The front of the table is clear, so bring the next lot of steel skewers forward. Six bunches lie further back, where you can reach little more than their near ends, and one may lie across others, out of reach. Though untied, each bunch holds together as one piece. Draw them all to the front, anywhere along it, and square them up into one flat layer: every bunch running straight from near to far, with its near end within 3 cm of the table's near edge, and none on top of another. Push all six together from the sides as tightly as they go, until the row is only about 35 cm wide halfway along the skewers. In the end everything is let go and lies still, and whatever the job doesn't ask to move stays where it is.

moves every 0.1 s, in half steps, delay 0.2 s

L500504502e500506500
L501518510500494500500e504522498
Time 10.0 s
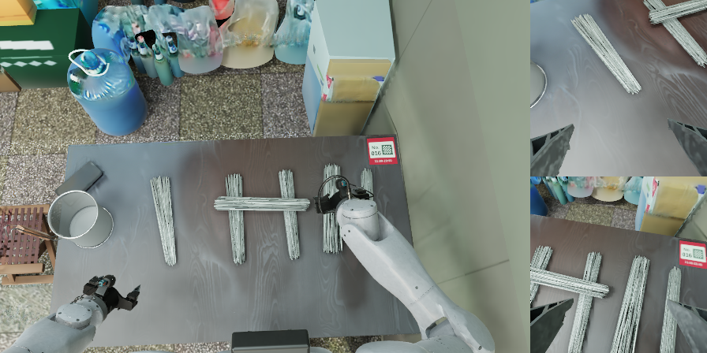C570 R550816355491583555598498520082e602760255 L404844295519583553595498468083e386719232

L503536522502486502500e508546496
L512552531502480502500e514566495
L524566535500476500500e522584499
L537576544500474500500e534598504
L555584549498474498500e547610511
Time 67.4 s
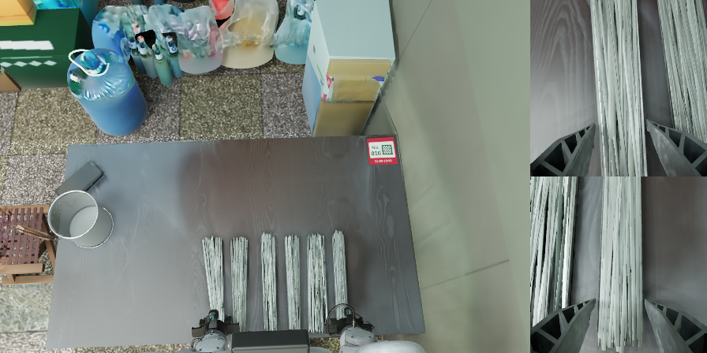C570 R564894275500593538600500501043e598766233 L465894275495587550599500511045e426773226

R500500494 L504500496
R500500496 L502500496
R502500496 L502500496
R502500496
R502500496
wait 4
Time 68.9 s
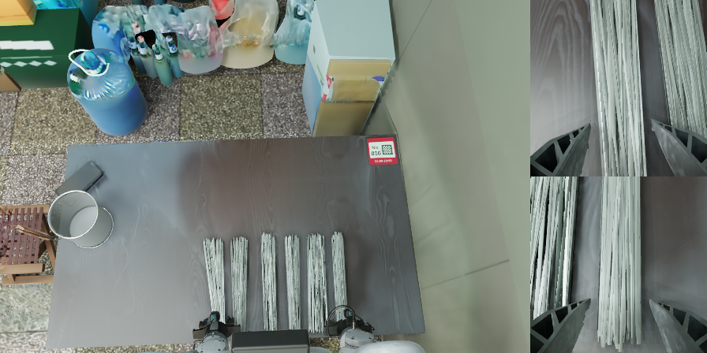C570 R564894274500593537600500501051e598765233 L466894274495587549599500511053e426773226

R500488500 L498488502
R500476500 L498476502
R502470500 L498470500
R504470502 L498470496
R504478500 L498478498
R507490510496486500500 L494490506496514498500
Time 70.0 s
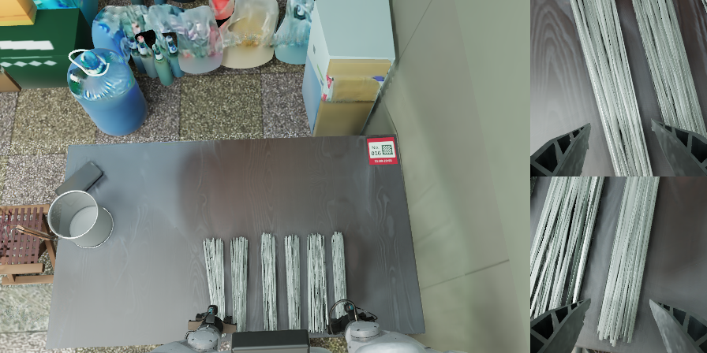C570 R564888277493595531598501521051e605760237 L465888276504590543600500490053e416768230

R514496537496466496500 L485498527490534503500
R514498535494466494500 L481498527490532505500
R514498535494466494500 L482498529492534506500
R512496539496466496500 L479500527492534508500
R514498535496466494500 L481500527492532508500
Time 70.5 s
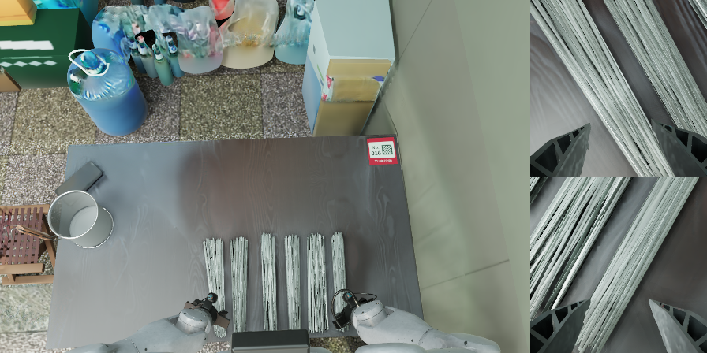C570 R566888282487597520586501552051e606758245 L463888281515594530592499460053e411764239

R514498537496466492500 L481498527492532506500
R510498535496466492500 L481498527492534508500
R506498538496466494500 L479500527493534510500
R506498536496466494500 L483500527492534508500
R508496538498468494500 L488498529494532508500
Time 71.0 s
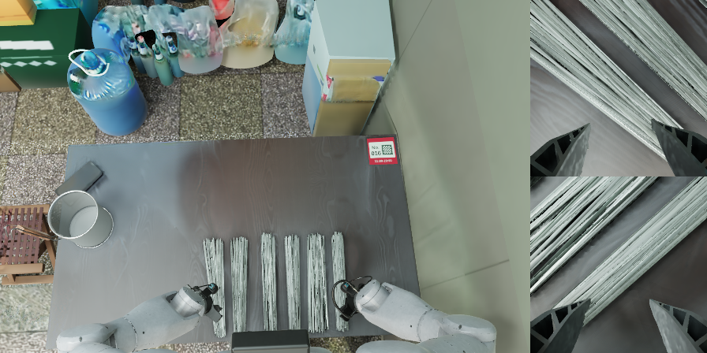C570 R568888289487599510564500576051e605757254 L459888286516597517575499433053e410762248

R503496526500480496500 L491498521498518506500
R503498524500482496500 L495498518498516506500
R505500520498476494500 L491502513494522508500
R505498526500478494500 L493500520496522506500
R503498524500480496500 L493500518498520506500
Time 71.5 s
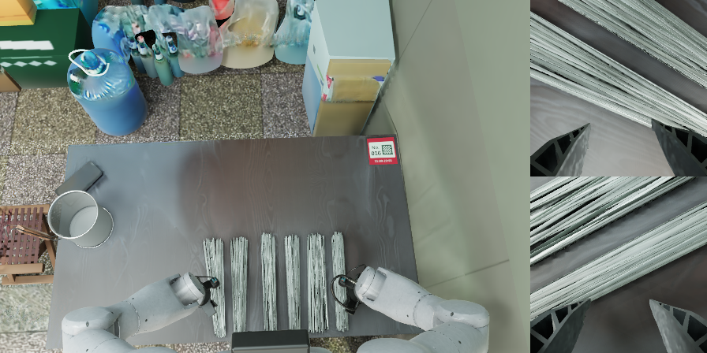C570 R570888294490599505544500590051e603757261 L456887290513599508557499418053e412760256

R503498520498482496500 L491500517498518506500
R503498520500482496500 L493498514498518506500
R501498520500484496500 L493498514498516506500
R503498516500486496500 L497500512498514504500
R501498516500486496500 L495500512500512504500
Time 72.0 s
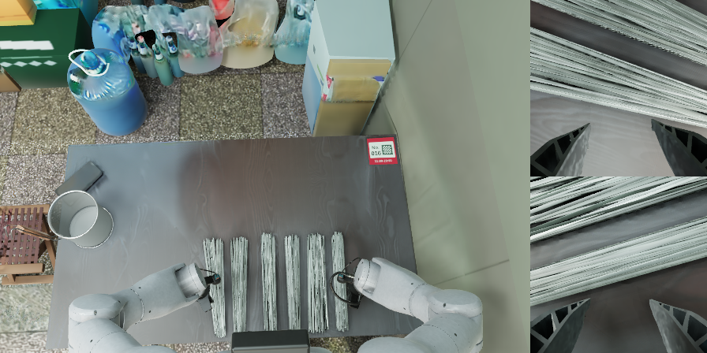C570 R571888298493600502527500596051e601756266 L454887294509600504542500409053e414759262

R503498514500488498500 L497500510500512504500
R501498514500490498500 L497500510500512504500
R503500512500490498500 L497500510500510504500
R501500512500490498500 L496500508498508502500
R503498510500494498500 L498500506498506502500
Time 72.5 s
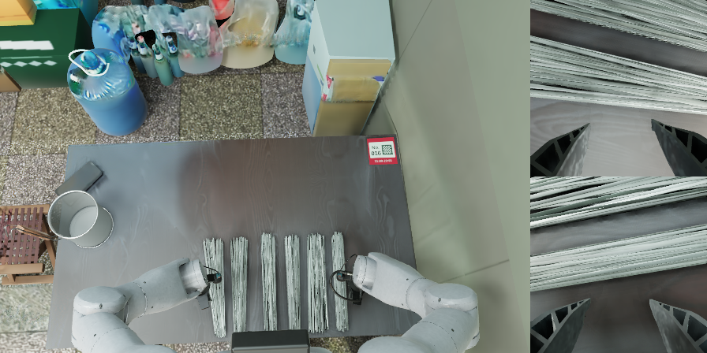C570 R572888300496600500516500599051e599756269 L453887296505600502532500405053e416759266

R501498510502494498500 L499500510502506502500
R500498508502492498500 L498500506500508502500
R500498508500492498500 L496500506500508502500
R499498510500492500500 L499500510500508502500
R501498512500494500500 L498500506500508502500
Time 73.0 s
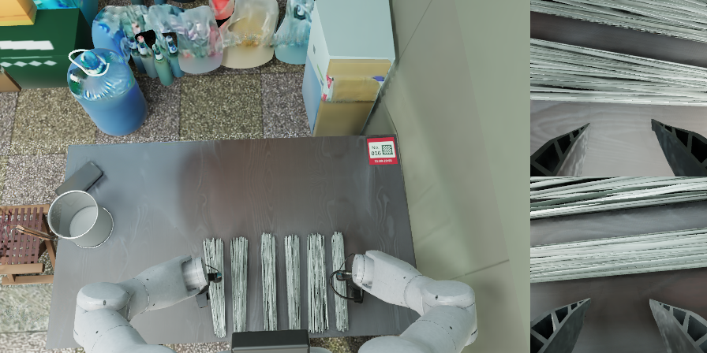C570 R573888302498600500509500600051e598756270 L452887297503600500526499403053e417758268

R503498510500494498500 L500500508502506502500
R501500510500492498500 L498500506500506502500
R501500510500492498500 L498500508500508504500
R501498510500492498500 L499500510500508504500
R500498508502494498500 L500500506500506502500
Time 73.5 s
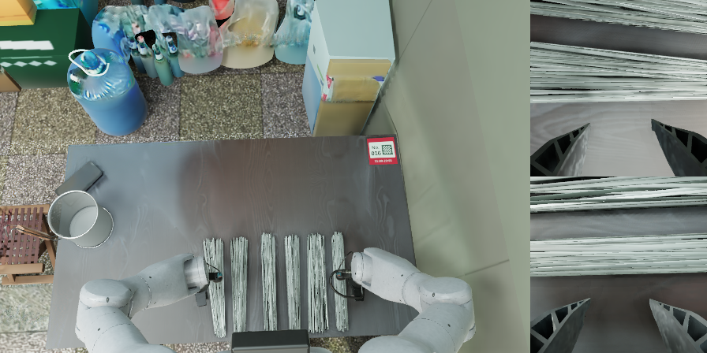C570 R573888303499600500503500600051e597756272 L452887298501600500520500402053e418758270

R500498506 L498500504
R500498504
R500498504
R500498504
hold
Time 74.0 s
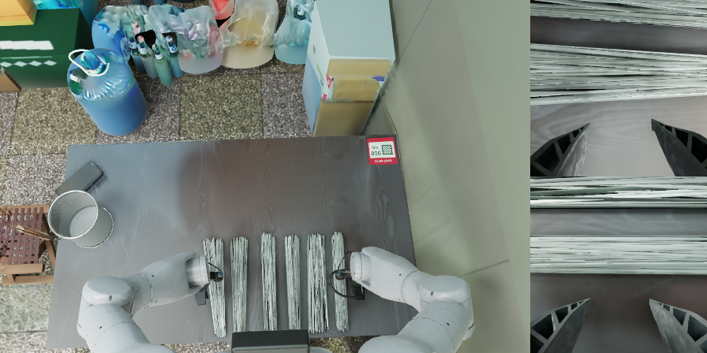C570 R573888304500600500500500600051e597756272 L451887298500600500517500401053e419758271

hold
hold
R500512502500500500531 L500512502500500500529
R500524502500500500531 L500524502500500500529
R498532496498500500518 L502530496498500500517
R496534492 L502530492
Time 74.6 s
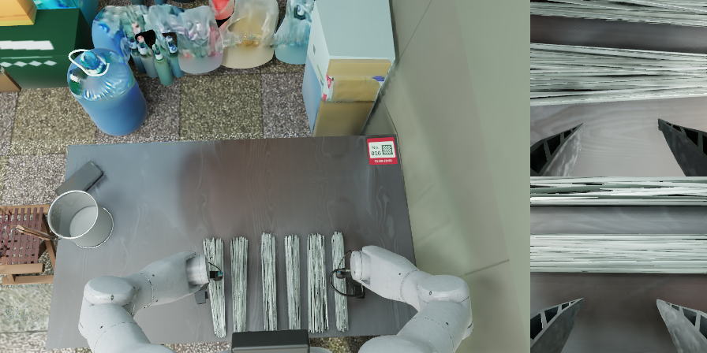C570 R573889305500600501499499600072e596757273 L451889300500600501516501401072e420759271

R496524492 L502522494
R488516493 L510516493
R482512495 L518512495
R472508494 L528508494
R470504494 L532504494
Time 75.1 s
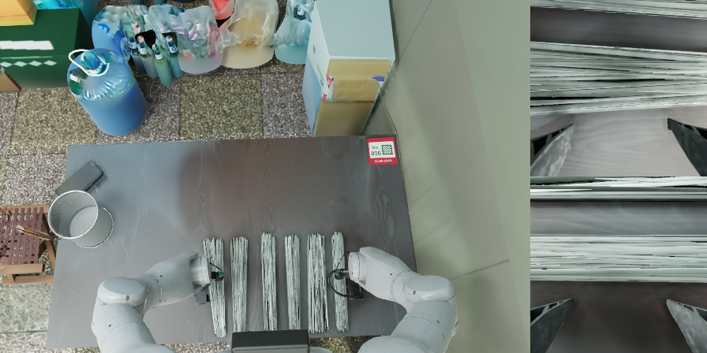C570 R572894305500600500499500600082e590761273 L452894300500600500516500401082e426762271

R465504492 L534502496
R464502494 L534500496
R472502494 L526500497
R474502493 L524500495
R474502495 L526500495
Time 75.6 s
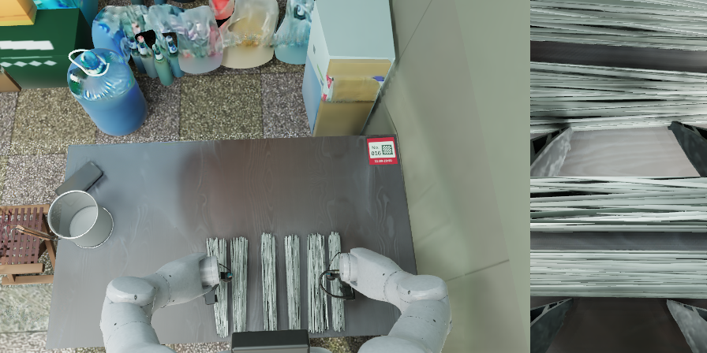C570 R567895304501600500499500600082e588762273 L458895300499600500516500401082e429764272

R470502494 L530500496
R470500494 L530500496
R472500494 L528500496
R472502494 L526500495
R476502495 L522502495
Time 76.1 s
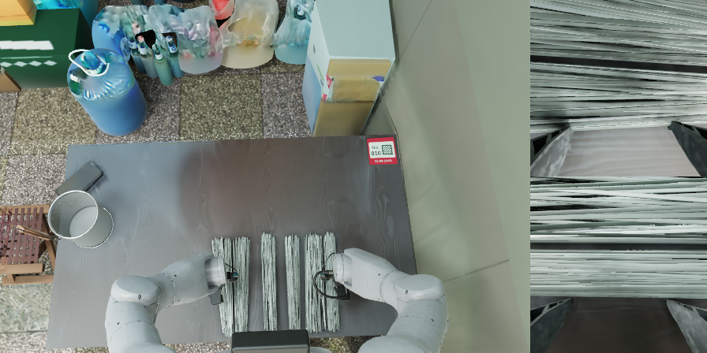C570 R563895304501600500500500600082e586763274 L462895300499600500516500401082e432765272

R478502495 L520502495
R480500495 L520500497
R478500495 L520500497
R478502495 L520500497
R478502495 L518500495
